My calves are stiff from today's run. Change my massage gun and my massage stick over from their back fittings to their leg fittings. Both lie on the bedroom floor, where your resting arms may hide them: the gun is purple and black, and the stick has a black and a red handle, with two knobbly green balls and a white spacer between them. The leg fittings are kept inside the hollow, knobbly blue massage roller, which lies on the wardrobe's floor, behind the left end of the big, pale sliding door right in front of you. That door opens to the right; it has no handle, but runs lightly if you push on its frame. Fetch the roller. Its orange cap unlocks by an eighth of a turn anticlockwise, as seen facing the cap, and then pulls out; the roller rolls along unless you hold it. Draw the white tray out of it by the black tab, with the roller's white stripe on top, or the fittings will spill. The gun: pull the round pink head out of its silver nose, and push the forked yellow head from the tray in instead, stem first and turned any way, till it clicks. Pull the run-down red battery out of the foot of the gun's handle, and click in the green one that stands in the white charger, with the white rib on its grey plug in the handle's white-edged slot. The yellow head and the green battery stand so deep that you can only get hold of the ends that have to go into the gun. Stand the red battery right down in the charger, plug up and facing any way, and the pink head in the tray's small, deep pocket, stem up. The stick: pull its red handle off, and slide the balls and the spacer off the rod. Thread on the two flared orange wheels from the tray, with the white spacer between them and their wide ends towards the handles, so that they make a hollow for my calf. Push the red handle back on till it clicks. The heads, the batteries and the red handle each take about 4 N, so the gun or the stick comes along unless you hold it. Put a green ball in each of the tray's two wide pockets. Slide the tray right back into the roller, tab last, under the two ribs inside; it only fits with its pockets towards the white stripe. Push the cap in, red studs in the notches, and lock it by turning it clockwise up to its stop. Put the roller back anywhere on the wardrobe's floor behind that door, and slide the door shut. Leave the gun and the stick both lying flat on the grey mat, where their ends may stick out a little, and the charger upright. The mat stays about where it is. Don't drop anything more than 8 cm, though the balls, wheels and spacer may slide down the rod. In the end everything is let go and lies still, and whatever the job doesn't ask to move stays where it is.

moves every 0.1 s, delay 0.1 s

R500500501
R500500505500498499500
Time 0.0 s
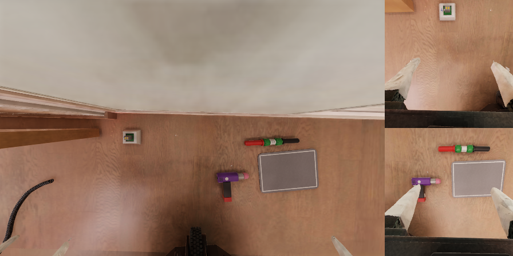C592 R583557192500590543600499503101 L420559191507590542600495493101

R501499510500495497500
R501499517500493495500
R501500523499491494500
R503502528499489492500
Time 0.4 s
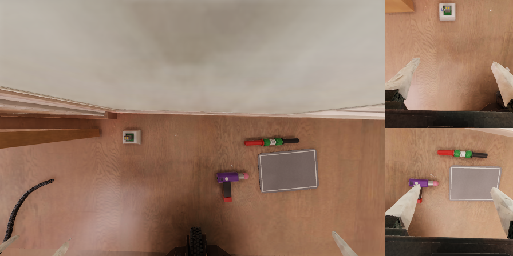C592 R583557197500590544599494511101 L420559191507590542600495493101

R503505532499488492500
R503509536498486491500
R503514538498485490500
R503519540498484490500
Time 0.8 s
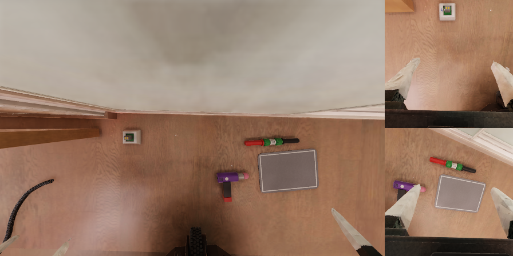C592 R584557211503589546594481529101 L420559191507590542600495493101

R504525539497484489500
R507531539497484487500
R505537536496483488500
R506542533496483488500
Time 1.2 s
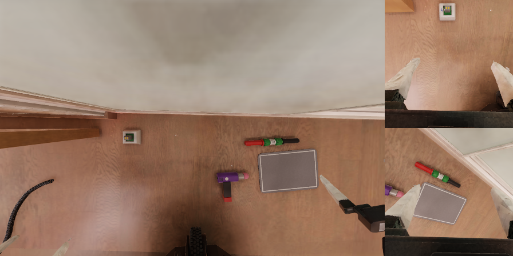C592 R586565227507588548580467550101 L420559191507590542600495493101

R507545529496483488500
R508549524496484488500
R509551519496485488500
R509551513496486489500
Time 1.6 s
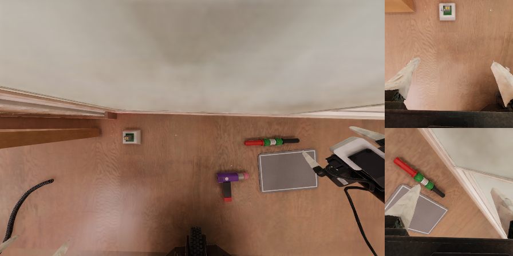C592 R587579240509587549558455568101 L420559191507590542600495493101

R509549508496487490500
R508547504496488490500
R508543500496489491500
R507538498496491493500
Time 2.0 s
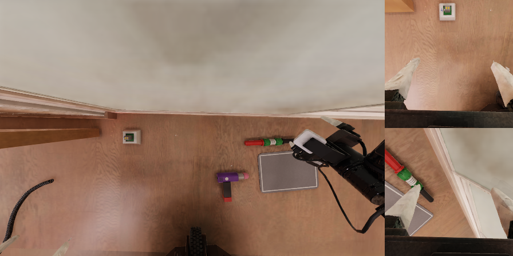C592 R590595245512586549537450578101 L420559191507590542600495493101

R506531496497493494500
R505523496498495495500
R504515496498497497500
R502507497
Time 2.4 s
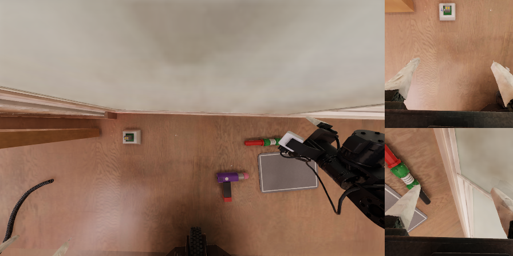C592 R591605245514587548526450583101 L420559191507590542600495493101

R502502499
hold
hold
hold
hold
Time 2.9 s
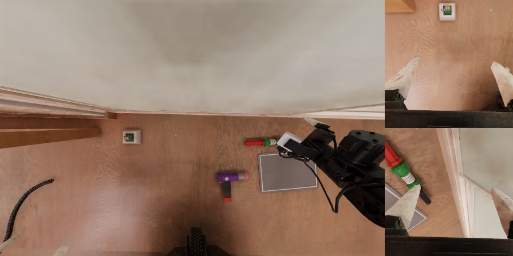C592 R592606244514587548525450583101 L420559191507590542600495493101

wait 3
R503500508
R506500516
R508499521
R508497522
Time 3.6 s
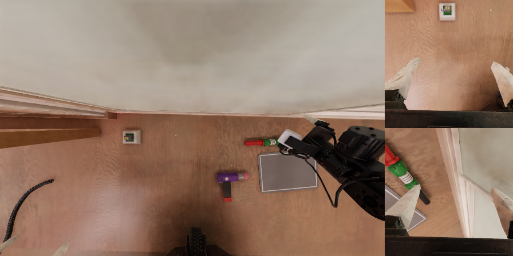C592 R593608247514587546525451584101 L420559191507590542600495493100

R510497517
R511498513
R513497509
R514496509503500499500
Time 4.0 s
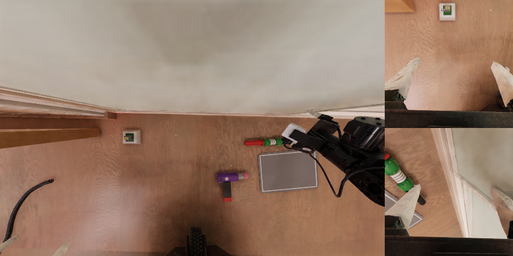C592 R597608250513589544525454585101 L420559191507590542600495493100

R516495509504500499500
R516495509504500499500
R519495509504500499500
R520496509504500499500
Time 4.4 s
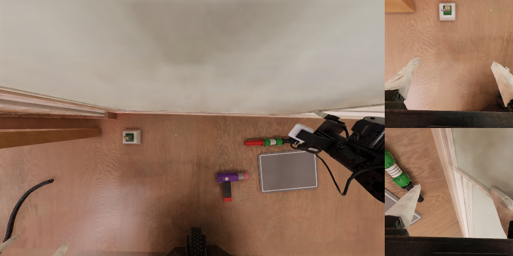C592 R602608250512589545525454585101 L420559191507590542600495493100

R528495509504501497500
R536494509504502496500
R545493510504503494500
R551493510504503493500
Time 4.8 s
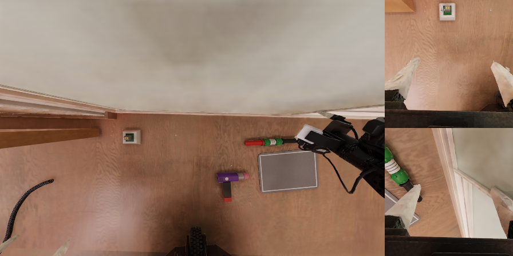C592 R607609250507589545525455586100 L420559191507590542600495493100

R555493510504503493500
R555493510504503494500
R541493510504502495500
R538494509504501496500
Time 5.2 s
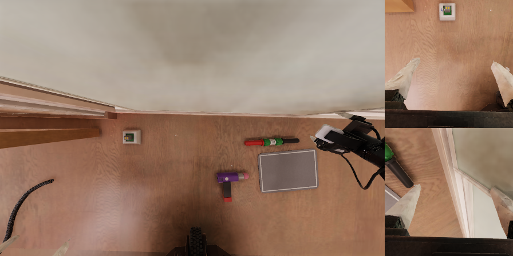C592 R621609249510589544526455585100 L420559191507590542600495493100

R535495509504499498500
R530497508503499499500
R530497508503498499500
R532497508503498500500
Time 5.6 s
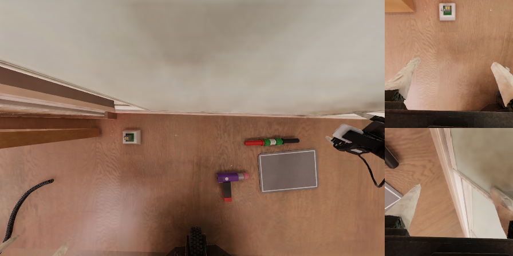C592 R637608249515588545527452584100 L420559191507590542600495493100

R532497508503498500500
R535497508
R537496508
R533496509
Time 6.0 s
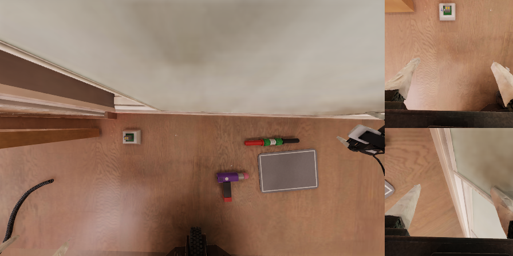C592 R649608249513588545527453584100 L420559191507590542600495493100

R535496509502499498500
R537496509502499498500
R530496509503498498500
R530496509503498498500
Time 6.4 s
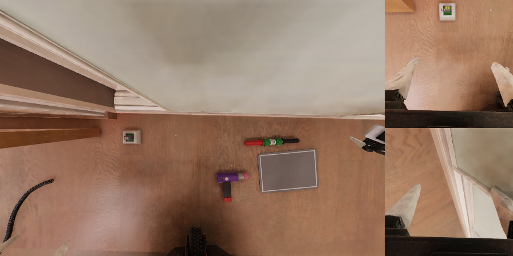C592 R662609248513588545527453584100 L420559191507590542600495493100

R536495509502499498500
R537495509502499498500
R538494509503499496500
R534494509503499496500
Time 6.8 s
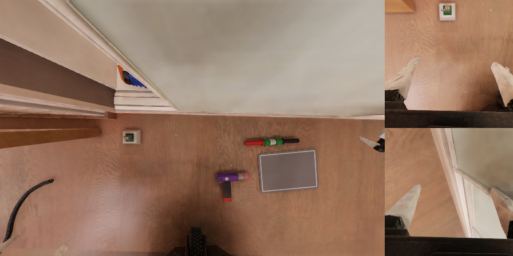C592 R673609248512589545528454584100 L420559191507590542600495493100

R528494509503498497500
R520494509502498498500
R514496509502498499500
R508498509502497500500
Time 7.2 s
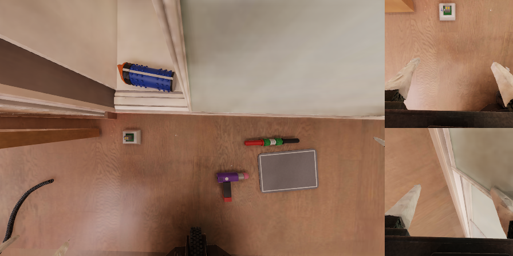C592 R685608248516587546527451583100 L420559191507590542600495493100

R505498509502497500500
R500498509
R497498509
R492498502
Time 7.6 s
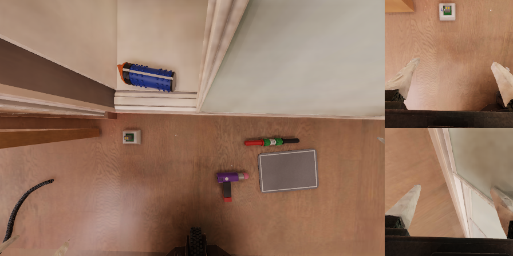C592 R688608248516587546527451583100 L420559191507590542600495493100

R489498497
R488498494
R492500494
R494501494
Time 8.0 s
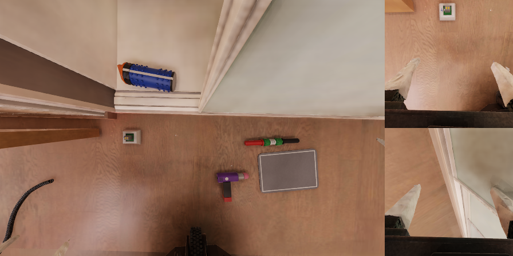C592 R685607246516586548525449583100 L420559191507590542600495493100

R494500495
R494500495
R495500496
R495500496
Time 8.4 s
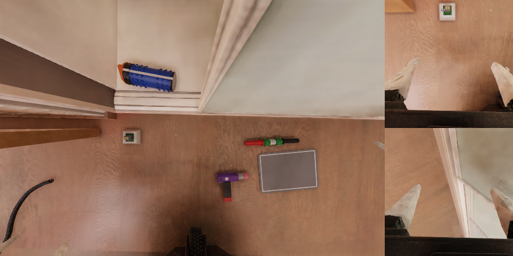C592 R684607244515586548525450583100 L420559191507590542600495493100

R495499496
R495500496
R496500498
R497500500
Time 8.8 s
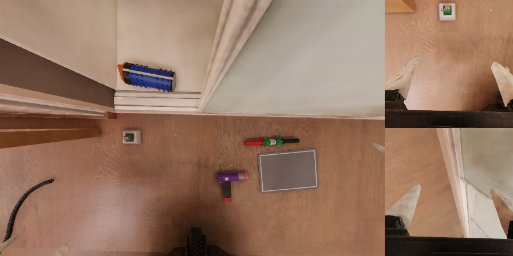C592 R683608242515586548525450583100 L420559191507590542600495493100

R498499501
R498499501
R498499502
R498500501
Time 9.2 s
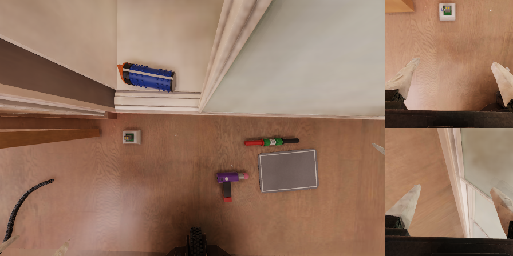C592 R682608242515586548525450583100 L420559191507590542600495493100

R499500501
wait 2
L500499502
L500497507500503502500
L499493516501506503500
L498490526501508505500
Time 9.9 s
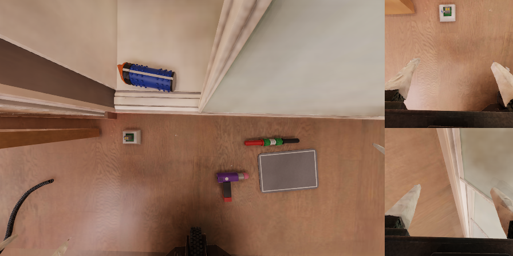C592 R682607242515586548524449583100 L420558193507590542600497491100

L500488534501511505500
L499488543501513507500
L500490550501515508500
L501494556501517509500
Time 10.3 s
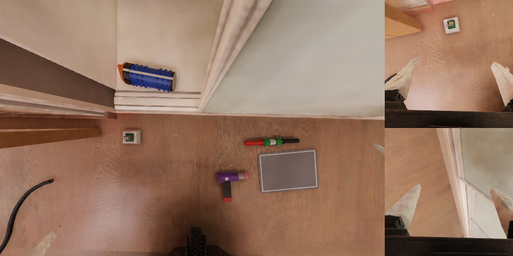C592 R682607242515586548524449583100 L419553206505590544596507474100

L502499561500518511500
L505504566500520511500
L504511570500520513500
L508519571499520513500
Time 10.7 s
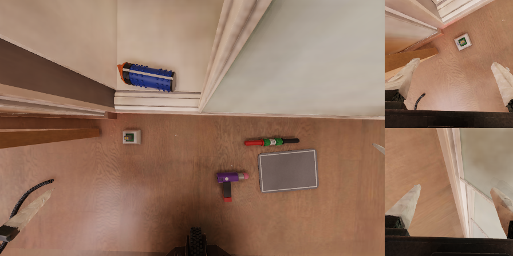C592 R682607242515586548524449583100 L419551230502589546583524450100

L516527571498522511500
L520535569498523512500
L521542565499522513500
L526549560498522513500
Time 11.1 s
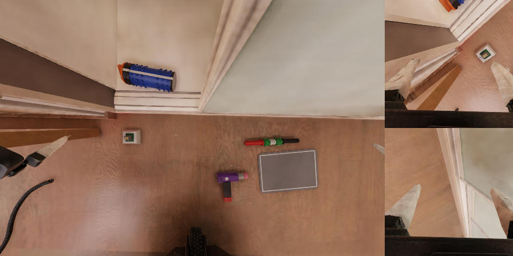C592 R682607242515586548524449583100 L423557257500588548559539429100

L529554554498521513500
L533557547498520512500
L536558539498520512500
L537558531497519512500
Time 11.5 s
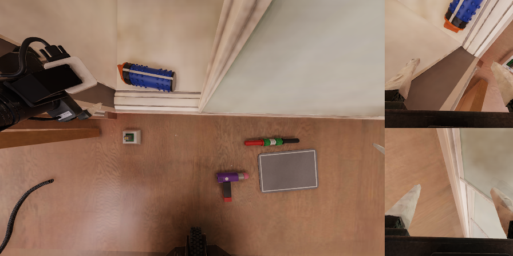C592 R682607242515586548524449583100 L433573278497587549528548417100

L537557524497517511500
L536554517498515509500
L534549511498514508500
L529542506498512507500
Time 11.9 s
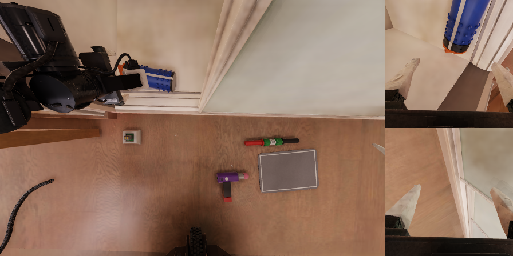C592 R682607242515586548524449583100 L445590288495587549500549413100

L525534504498509506500
L519526502499507504500
L513517500499504502500
L506509499
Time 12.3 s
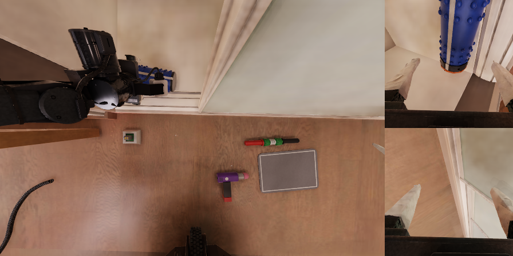C592 R682607242515586548524449583100 L452601290494587548487547413100

L503503500
hold
hold
hold
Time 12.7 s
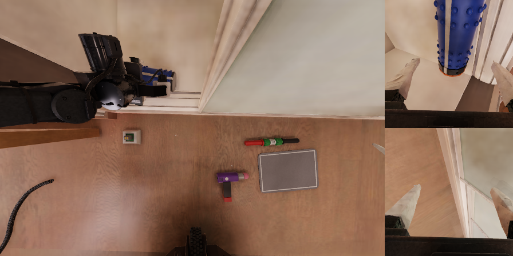C592 R682607242515586548524449583100 L453602290494587548486547413100

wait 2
L501507503501501500500
L502513506502501500500
L502518507
L501521506501500501500
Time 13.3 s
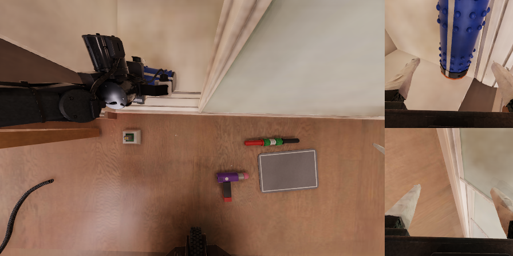C592 R682607242515586548524449583100 L454604292495587550485549414100

L501522508
L501524508501500501500
L499527511
L499530511
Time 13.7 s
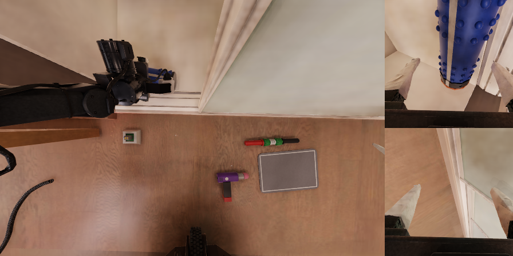C592 R682607242515586548524449583100 L455611296494585552485551415100

L497532512
L498532512
L498523506499500501460
L499514500499500500460
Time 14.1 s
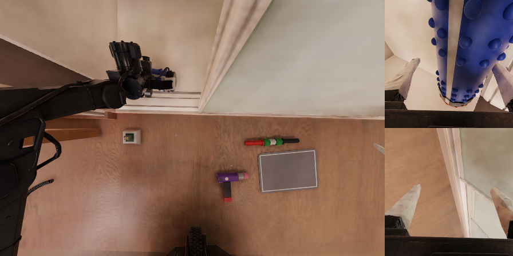C592 R682607242515586548524449583100 L454620301494585552485551415095

L500506498500500500460
L499501501501500500460
L499500501501500500460
L499499502500500499460
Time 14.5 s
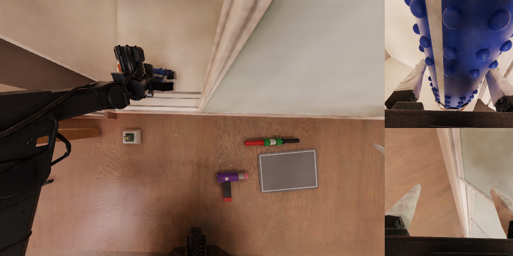C592 R682607242515586548524449583100 L455622301493586551484550415076

hold
hold
L498489495500498500490
L498478489500496500490
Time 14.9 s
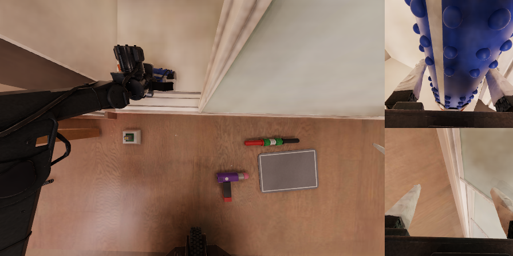C592 R682607242515586548524449583100 L455622301494586551484550415076

L497476485499491499490
L499473491500487497490
L499474498502482495490
L497476500502479495490
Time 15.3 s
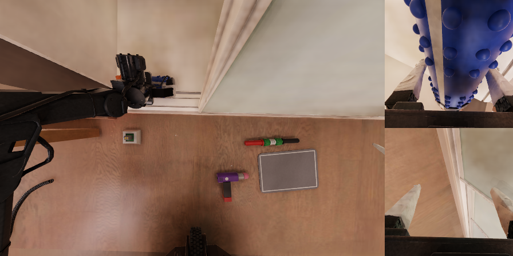C592 R682607242515586548524449583100 L453621291488588545496545411076

L497480497500479495490
L498484493499480496490
L499486491499481496490
L499486490499480496490
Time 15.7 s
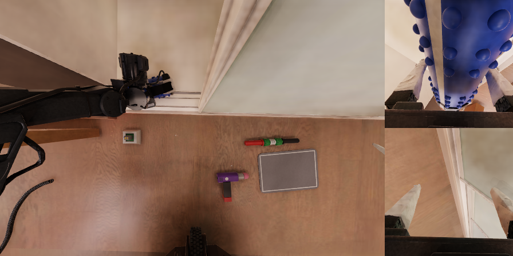C592 R682607242515586548524449583100 L452619286481591538524542412076

L498486488499480496490
L498487487498480497490
R485502500499497503460 L498487490499483497490
R470504499498495504460 L498487493499487498490
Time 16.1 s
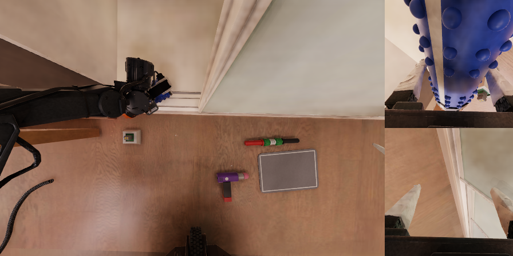C592 R682607242514587548525450583094 L451619278476593527549536421076

R460505500499494505460 L498487495500487498490
R470503502500496504474 L498487499500491499490
R471503502499495503486 L499488499500491499490
R466504501499494504495 L498488498501488499490
